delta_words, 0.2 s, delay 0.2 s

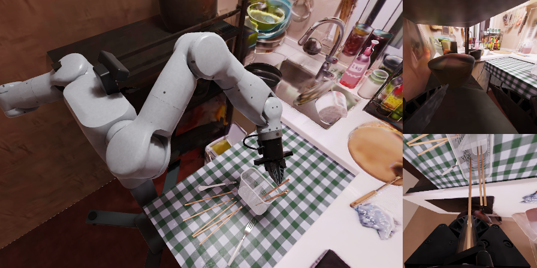R 260 686 327, 21 63 -74, 92 12 36, 5. L -338 756 917, 92 26 29, 30 0 -96, 82. Camera 966, 0 79 61, 100 0 0

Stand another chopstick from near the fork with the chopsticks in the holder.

R left 3 down 27 away 3 tipaway 1 tipleft 1 close 5 L open 1
